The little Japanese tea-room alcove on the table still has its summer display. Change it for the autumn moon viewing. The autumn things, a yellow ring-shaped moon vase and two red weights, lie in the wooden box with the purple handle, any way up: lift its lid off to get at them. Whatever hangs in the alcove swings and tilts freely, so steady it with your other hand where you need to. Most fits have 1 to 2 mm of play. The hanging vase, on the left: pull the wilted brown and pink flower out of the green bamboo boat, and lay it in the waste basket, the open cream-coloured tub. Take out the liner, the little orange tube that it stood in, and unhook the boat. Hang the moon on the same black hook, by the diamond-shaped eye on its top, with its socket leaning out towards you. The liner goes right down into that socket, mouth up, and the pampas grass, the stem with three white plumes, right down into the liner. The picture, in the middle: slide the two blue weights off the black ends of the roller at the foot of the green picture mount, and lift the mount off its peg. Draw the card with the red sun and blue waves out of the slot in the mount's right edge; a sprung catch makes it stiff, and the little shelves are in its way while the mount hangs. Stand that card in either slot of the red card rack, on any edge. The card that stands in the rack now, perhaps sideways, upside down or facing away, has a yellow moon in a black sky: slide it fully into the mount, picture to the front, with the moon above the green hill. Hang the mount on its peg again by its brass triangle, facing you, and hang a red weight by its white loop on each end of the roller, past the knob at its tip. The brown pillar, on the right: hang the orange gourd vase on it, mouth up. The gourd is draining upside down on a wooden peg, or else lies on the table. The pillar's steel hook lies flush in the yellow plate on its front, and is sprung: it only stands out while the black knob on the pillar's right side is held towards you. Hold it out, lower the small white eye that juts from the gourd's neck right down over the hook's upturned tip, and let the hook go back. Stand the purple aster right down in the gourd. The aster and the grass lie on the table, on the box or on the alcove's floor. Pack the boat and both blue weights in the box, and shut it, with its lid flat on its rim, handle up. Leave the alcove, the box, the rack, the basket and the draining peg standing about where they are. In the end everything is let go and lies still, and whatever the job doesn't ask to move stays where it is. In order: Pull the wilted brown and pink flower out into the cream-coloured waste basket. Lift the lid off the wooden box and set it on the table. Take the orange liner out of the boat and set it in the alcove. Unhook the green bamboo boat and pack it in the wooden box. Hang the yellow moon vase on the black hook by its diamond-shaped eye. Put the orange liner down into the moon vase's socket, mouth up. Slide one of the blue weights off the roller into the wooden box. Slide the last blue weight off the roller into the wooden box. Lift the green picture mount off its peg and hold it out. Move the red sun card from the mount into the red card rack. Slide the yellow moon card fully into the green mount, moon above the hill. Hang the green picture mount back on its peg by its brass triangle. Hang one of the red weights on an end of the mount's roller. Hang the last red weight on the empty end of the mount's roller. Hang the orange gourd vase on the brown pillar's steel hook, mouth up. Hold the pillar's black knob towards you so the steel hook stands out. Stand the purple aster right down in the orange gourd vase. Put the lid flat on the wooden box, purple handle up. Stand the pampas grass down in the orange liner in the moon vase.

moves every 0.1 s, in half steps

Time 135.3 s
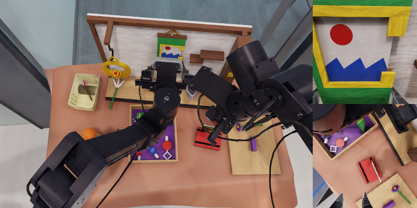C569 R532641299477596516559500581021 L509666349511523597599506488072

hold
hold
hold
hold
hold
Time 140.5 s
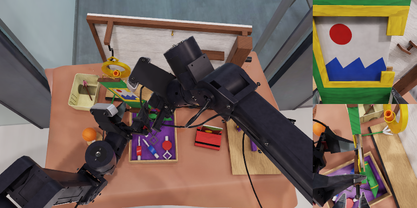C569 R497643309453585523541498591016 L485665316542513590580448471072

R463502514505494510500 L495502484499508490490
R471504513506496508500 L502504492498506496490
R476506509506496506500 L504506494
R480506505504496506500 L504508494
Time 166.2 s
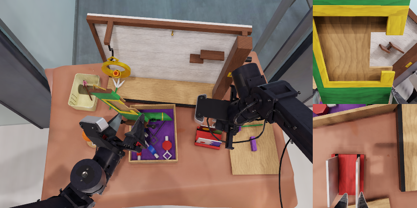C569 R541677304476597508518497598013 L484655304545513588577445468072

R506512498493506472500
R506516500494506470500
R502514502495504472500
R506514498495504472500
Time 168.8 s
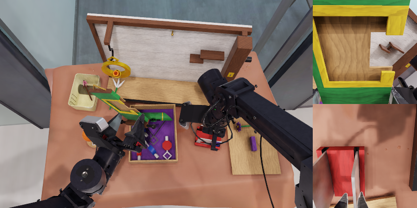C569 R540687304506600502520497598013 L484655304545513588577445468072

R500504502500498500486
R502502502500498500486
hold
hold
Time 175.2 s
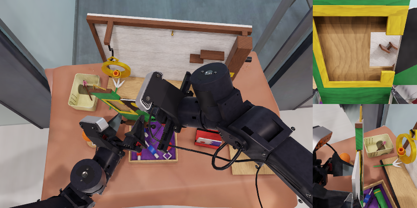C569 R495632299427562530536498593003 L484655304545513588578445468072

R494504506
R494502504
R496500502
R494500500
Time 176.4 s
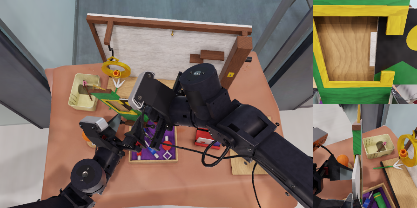C569 R491636300428562530537498593003 L483656304545514588578446469072

R496498500 L502496500
R498496500
hold
hold
hold
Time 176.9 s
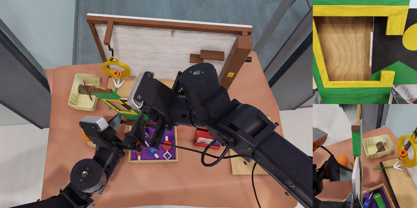C569 R491635300427562530537498593003 L483655304545513588578446468072

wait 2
R494502500500500500506
R490506501
R490506503
R490508503
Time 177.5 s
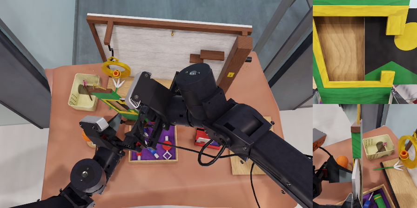C569 R490636301428562530537498593003 L484655304545513588578446468072

R488508503
R490506503
R490506503
R488508503
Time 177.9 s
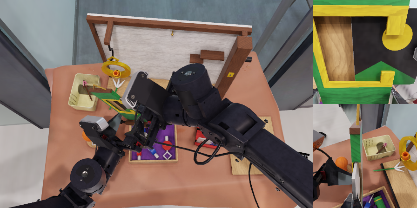C569 R488638302428562530537498593003 L483655304545513588578446468072

R488506503
R490506503
R488506503
R490506503
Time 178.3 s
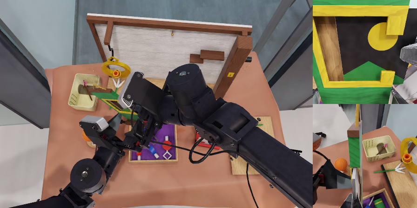C569 R486639302428562530537498593003 L484655304545513588578446468072

R490506503502498502500
R488508503
R490506503
R490506503
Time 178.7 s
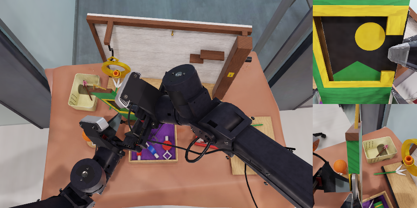C569 R484640303427562530536498593003 L484655304545513588578446468072

R488506503
R488506503
R490506503
R488504503 L496500502
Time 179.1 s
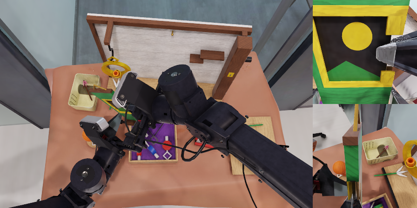C569 R482642304427562529536498593003 L483655304545514588578446469072

R490506503
R494504502
R496502500 L506496498
L506496498
L504496498
L504498498
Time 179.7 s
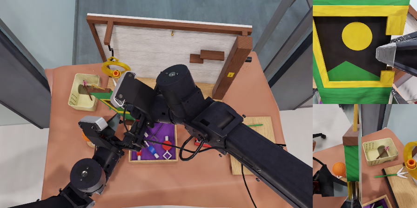C569 R482642304427562530536498593003 L483656305544514589579446470072

L504498498
L506496498
L506498498
R498502500500498502514 L506498498
R498502500500498502512 L506498498
R502502500500500500507 L498500500
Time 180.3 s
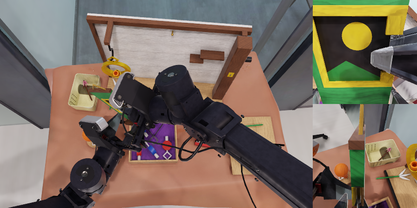C569 R481642303426561528535499594013 L483655305545513588578446469072

R504502504
R518492501
R530482494
R541474488
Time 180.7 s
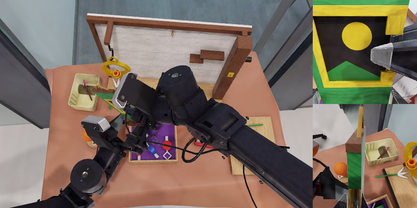C569 R483641303426561530536498593014 L485655303549512587576446465072

R543472486 L488504507500492500490
R553476483498512506500 L480508509498488500490
R565478479497524516500 L484508507498490500490
R567480487499532520500 L507512528499490512490
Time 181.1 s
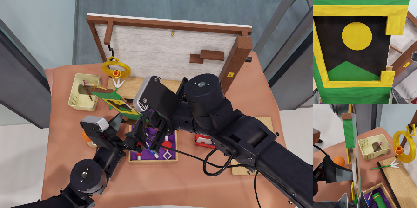C569 R494637300427557538545499589014 L485654305545512588578446467072

R562482495503532522500 L530516550501488522490
R546488500501524516500 L532516542503490522490
R544492502501522514500 L532520542503490524490
R550494501501526516500 L537518552503486528490
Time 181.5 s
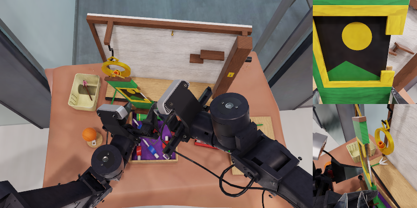C569 R503637299429549551560503580014 L492656314538515591586458471072

R550496499501524516500 L538516550503488528490
R550494501501524516500 L536522550502488530490
R552498501501526516500 L535522556502486530490
R548500500501524514500 L534520550503488528490
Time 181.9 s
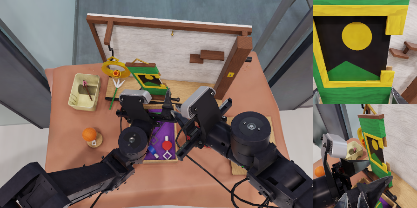C569 R512638299434542562571508570014 L500659325529517594593474476072

R550500501501526516500 L533518552502488530490
R554500501501526518500 L535516558502486530490
R550500503501524516500 L531516554503488528490
R554500501501528516500 L523516557502488530490
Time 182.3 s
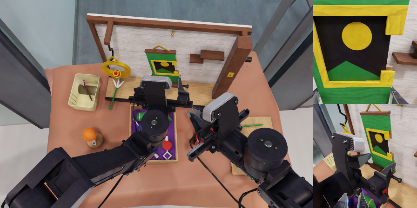C569 R521639298441536573580515558014 L507661336519518596598491482072

R560504499501530518500 L519514565502488532490
R548502502501524514500 L510510549503490524490
R546502502501524514500 L499508520499494514490
R548502500501524516500 L498506504498496506490
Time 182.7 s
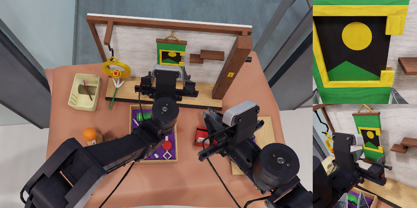C569 R530640298451530582587522544014 L510663343513519597599503486072

R550504501501524514500
R530500502501514510500
R524500501502512508500
R524502499500512508500
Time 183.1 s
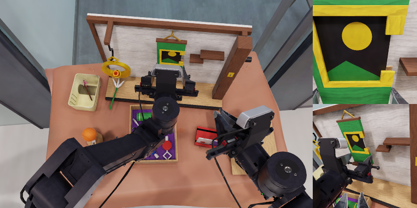C569 R535641298457526586589527536014 L509662344512519597599503487072

R526502499500512506500
R522502501500510506500
R520502501500510506500
R520502499500508506500
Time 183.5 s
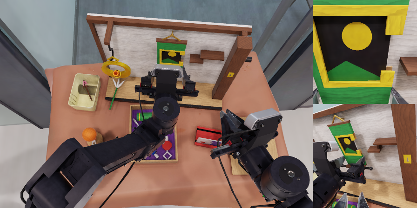C569 R539641298463524590591530529014 L509663344512519597599504487072

R520502499500508506500
R516502499500508504500
R510502501
R506500500
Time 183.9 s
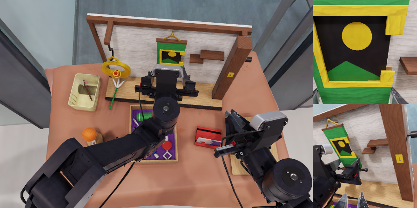C569 R542641298466523591591532526014 L509663344512519597599504487072

hold
hold
hold
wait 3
R502504500
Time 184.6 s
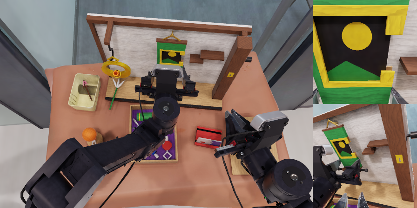C569 R542641298466523591591532526014 L509663344512519597599504487072

hold
hold
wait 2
L500500504
L499500510502498500490
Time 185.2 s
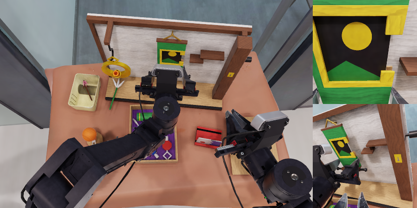C569 R542641298466523591591532525014 L509663344512519597599504487072

L499500514
L497500514
L497498514
L499500514
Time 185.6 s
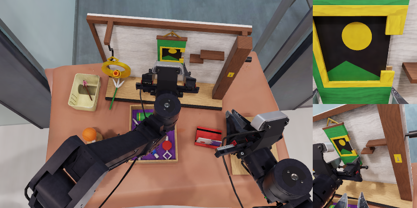C569 R542641298466524591591532525014 L510663346511518598599503488072

L499504514
L499506512
L501508512
L501506514
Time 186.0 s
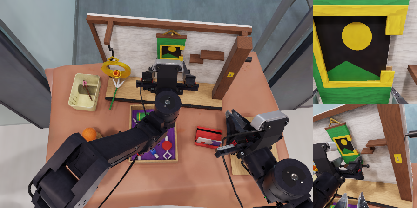C569 R542641298466524591591532525014 L510664349510518598599503489072

L501508510
L502510506
L502508502
hold
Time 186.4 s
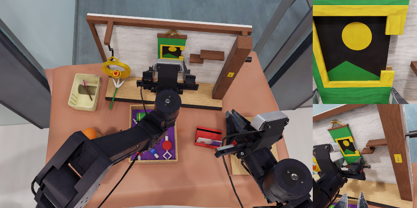C569 R542641298466524591591532525014 L510666349510519598599504489072

hold
hold
L498498500500502500514
L498496500500500500513
